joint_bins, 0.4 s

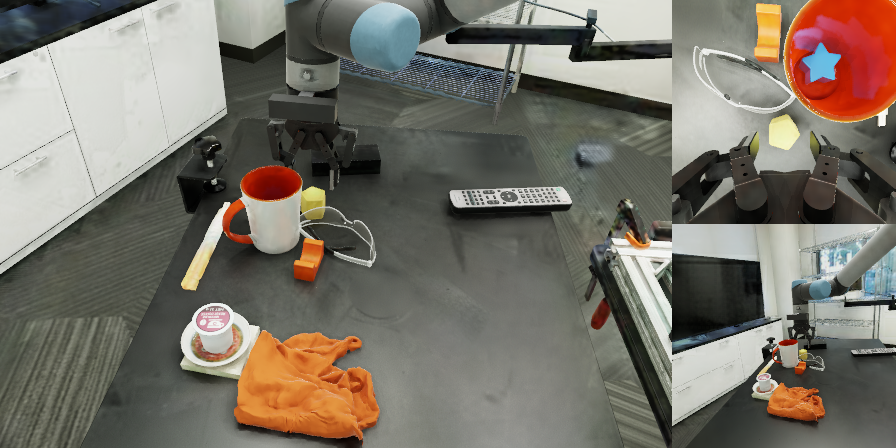R joints -222 -61 95 -121 -85 -127, 561 -299 72, 1 11 -99, 99 -10 0, 55. Camera 487 404 577, 4 -76 -65, -100 -6 1

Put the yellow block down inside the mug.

128 133 130 121 128 128 167
